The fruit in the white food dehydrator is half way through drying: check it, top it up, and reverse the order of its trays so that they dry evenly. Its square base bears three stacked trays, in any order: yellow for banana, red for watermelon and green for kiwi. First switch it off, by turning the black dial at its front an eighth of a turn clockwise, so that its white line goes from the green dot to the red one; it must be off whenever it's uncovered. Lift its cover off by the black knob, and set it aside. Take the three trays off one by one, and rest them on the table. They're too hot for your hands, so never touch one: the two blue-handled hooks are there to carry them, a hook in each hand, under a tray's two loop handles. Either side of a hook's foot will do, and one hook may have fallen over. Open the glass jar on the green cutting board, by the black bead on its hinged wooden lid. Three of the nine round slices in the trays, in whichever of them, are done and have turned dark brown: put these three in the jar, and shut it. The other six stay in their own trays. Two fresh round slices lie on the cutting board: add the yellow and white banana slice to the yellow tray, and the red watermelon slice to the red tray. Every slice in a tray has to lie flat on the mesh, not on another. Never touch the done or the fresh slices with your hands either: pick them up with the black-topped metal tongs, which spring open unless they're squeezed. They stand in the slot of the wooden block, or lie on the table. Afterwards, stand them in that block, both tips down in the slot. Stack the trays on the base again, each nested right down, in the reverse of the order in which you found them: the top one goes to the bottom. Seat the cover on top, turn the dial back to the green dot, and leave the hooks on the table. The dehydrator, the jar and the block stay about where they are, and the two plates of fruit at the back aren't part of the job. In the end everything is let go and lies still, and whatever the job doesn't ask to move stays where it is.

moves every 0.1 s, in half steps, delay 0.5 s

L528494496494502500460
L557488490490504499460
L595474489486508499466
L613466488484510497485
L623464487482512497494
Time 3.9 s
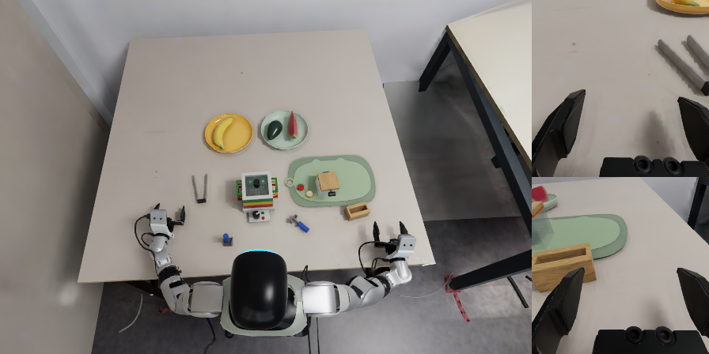C561 R602759343497507600600506502083e565735281 L411764360504523597599513493083e434744277

L625468483480512495500
L625472479478510496500
L625474477476510496500
L627474479476510498500
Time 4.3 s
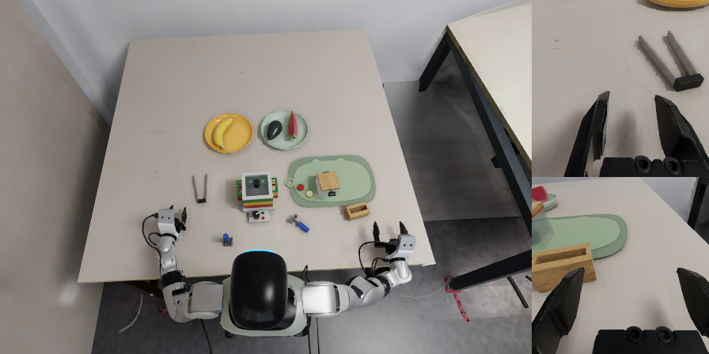C561 R602759343497507600600506502083e565735281 L421762358506530595599513490037e435745272

L627476479476512498500
L626492473474512500500
L626504471474512500500
L626520471474514502500
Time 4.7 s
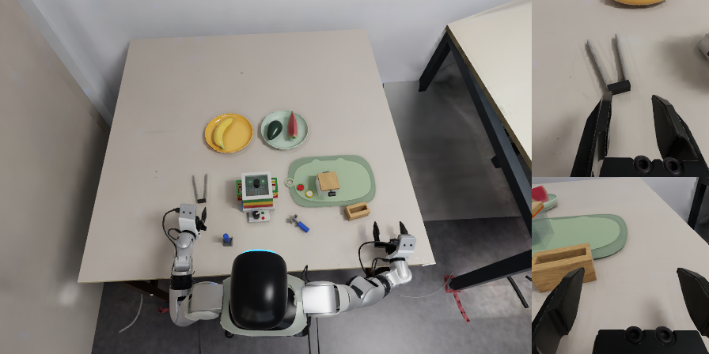C561 R602759343497507600600506502083e565735281 L441757355512541591598509483034e438746272

L628526473474516502500
L617532476476518498500
L601530479482516497500
L557516490492508501500
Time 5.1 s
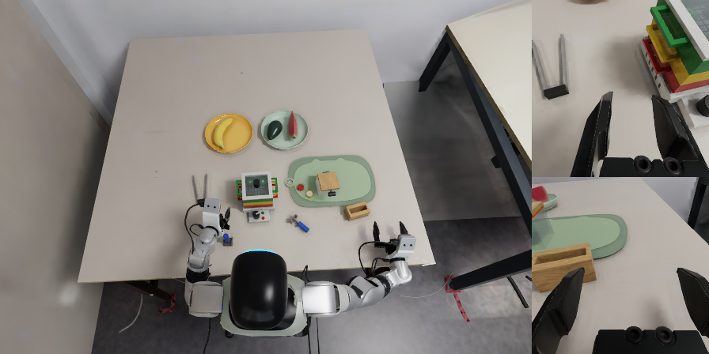C561 R602759343497507600600506502083e565735281 L463752352518551584597504477034e446749282

L532502498
L512494503e497496508
L510492505e495496508
L516492503502506498500
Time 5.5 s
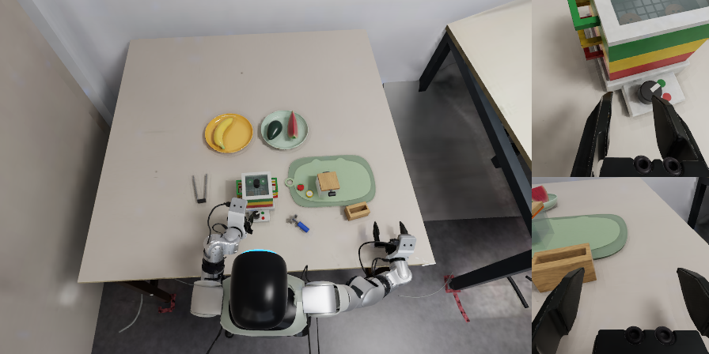C561 R602759343497507600600506502083e565735281 L482757348522563575596500471034e456750289

L516492501502506496500
L512494499
L506496500
L502496502
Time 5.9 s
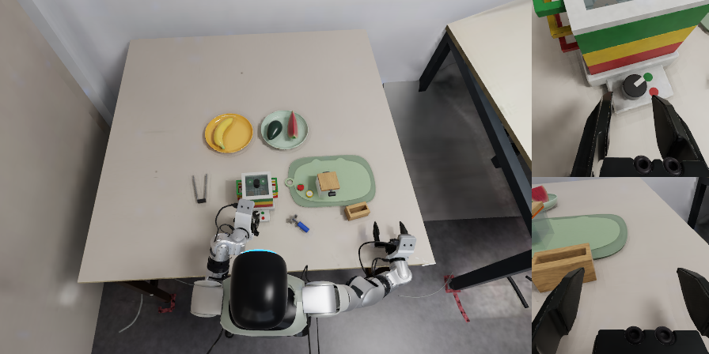C561 R602759343497507600600506502083e565735281 L485759347522565573596501471034e459750289

hold
hold
hold
hold
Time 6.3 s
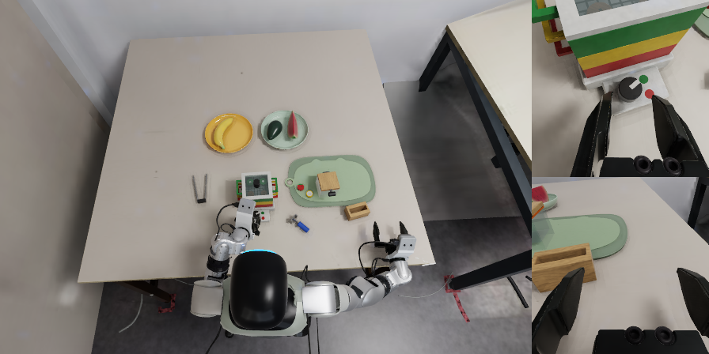C561 R602759343497507600600506502083e565735281 L487758348524564573595500468034e458750290

L500516504
L501530510
L499538514
L501540514e465496492
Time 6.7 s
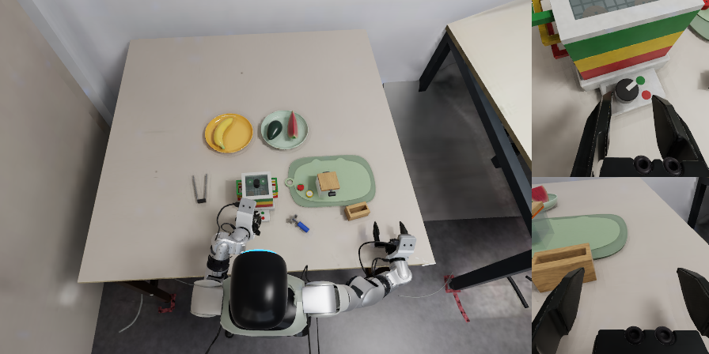C561 R602759343497507600600506502083e565735281 L487757348525564573595499468034e457750290

L501534514e476496498
L501532516
L501516512502498500480
L497506508504498502480
L500498502502500500488
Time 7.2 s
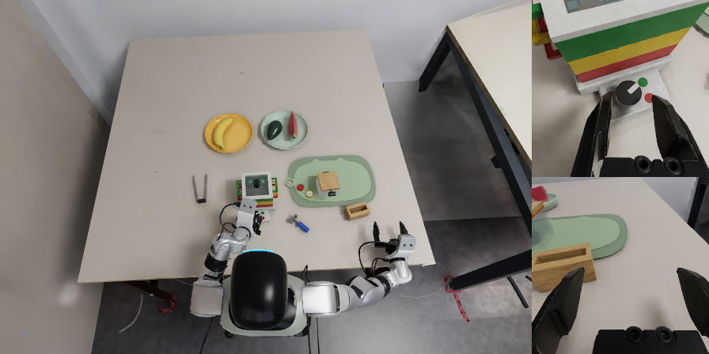C561 R602759343497507600600506502083e565735281 L488761350526564573594500467034e453749290

L496500502502498500488
L496500502500498500488
L496500502
L496500502
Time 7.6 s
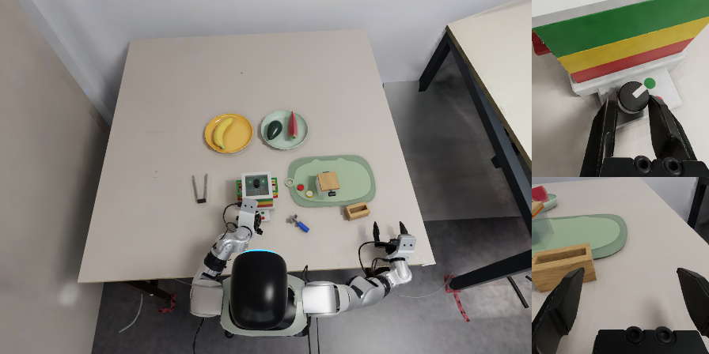C561 R602759343497507600600506502083e565735281 L488766351525564572595500468026e450748290

L496500502500512502490
L498500502502526502490
L502498500500536500490
L502498500500536500490
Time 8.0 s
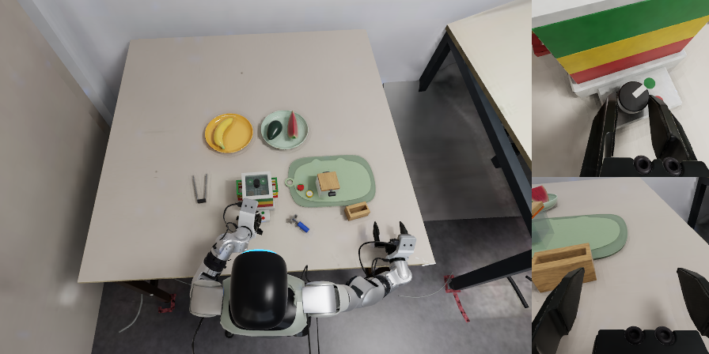C561 R602759343497507600600506502083e565735281 L488766351525564573595500467026e449748290

L502498500500538500490
L502498500500538500490
L504498500500540500490
L502498500502538500490
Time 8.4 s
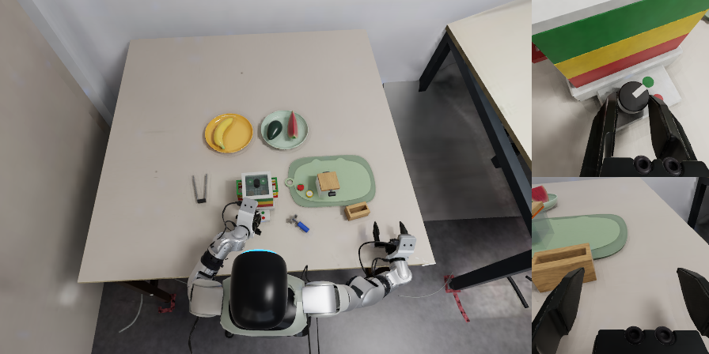C561 R602759343497507600600506502083e565735281 L488766352532564570591500458026e446747291

L502498500502538500490
L502498500502538500490
L502498500500540500490
L502498500500540500490
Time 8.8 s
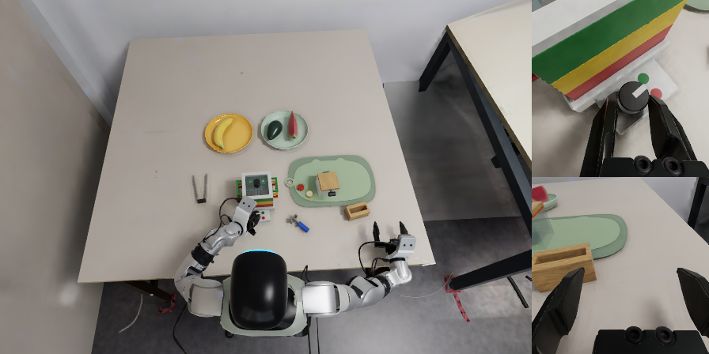C561 R602759343497507600600506502083e565735281 L488766351547564561579500439026e438741294

L502500500500538500490
L502498500500536500490
L502498500500524500490
L502498500500512500490
